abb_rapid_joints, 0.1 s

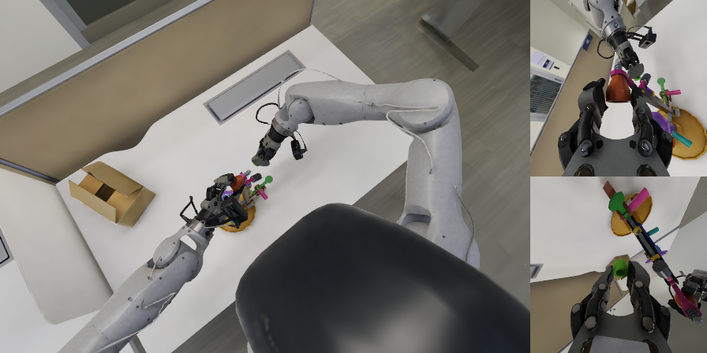R joints 28 -49 -51 -82 -148 37 -36, 451 -154 188, -4 65 -76, -75 48 45, 24. L joints -13 -44 32 -116 55 15 11, 399 -36 307, 36 -91 -19, -70 -13 -71, 40. Camera 189 17 1007, 24 -18 -95, -61 -79 0
T_ROB_R: MoveAbsJ [28.3,-49.1,-51.2,-81.6,-147.6,37.0,-35.6], vmax, fine, tool0;
T_ROB_R: g_MoveTo 24.1;
T_ROB_L: MoveAbsJ [-12.9,-43.8,32.4,-116.0,55.3,15.4,11.2], vmax, fine, tool0;
T_ROB_L: g_MoveTo 39.9;

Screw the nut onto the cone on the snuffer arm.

T_ROB_R: MoveAbsJ [29.7,-43.0,-49.9,-84.9,-144.5,42.1,-34.5], vmax, fine, tool0;
T_ROB_R: g_MoveTo 4.9;
T_ROB_L: g_MoveTo 16.7;
